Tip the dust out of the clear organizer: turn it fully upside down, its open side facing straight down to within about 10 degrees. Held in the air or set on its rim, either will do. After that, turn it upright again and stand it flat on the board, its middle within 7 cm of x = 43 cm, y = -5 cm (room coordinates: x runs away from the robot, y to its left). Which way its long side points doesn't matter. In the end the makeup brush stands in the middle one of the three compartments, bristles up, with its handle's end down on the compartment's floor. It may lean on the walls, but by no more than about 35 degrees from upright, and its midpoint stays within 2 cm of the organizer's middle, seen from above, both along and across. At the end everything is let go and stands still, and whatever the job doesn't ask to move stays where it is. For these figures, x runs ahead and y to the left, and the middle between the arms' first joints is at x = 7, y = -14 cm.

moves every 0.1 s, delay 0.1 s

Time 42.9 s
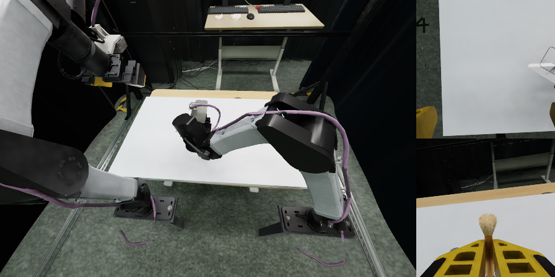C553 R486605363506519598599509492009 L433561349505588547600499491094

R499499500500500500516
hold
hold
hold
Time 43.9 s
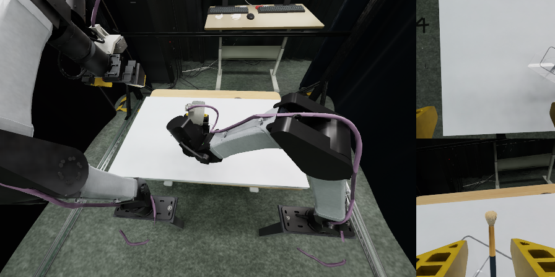C553 R484598355503520598600508495036 L433561349505588547600499491094

R549468497491493494509
R549480502489490492506
R538491500490489492500
R530498495490487491506
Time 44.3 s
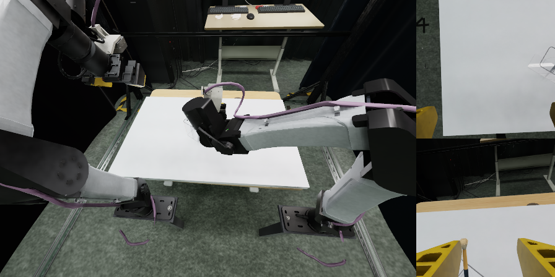C553 R496585353500523597600509497045 L433561349505588547600499491094

R524501492491487492506
R522502491492488493500
R520500492493490495500
R515500493494491496500
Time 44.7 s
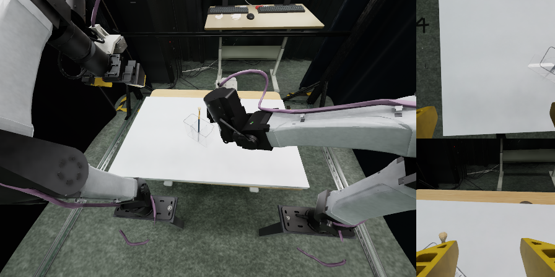C553 R507582352493531595600503507051 L433561349505588547600499491094

R513502493495492497506
R511504493496493497506
R510505493496494497500
R510503493497495497500
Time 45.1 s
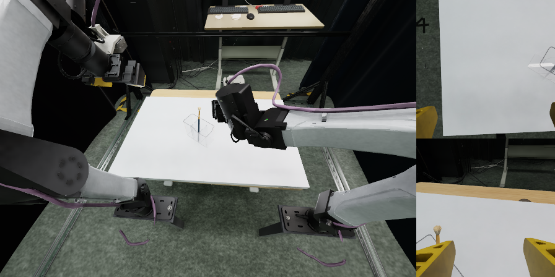C553 R510582351488535593599501512056 L433561349505588547600499491094

R510501494497495498500
R511501494497495498500
R508501495498496499500
R505502496498497499500
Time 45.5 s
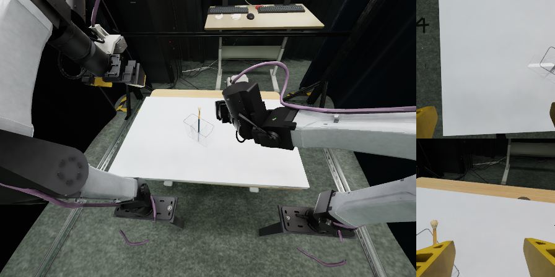C553 R513581350486537592599501515056 L433561349505588547600499491094

R503503496499497499500
R503503497
R503503497
R503501498
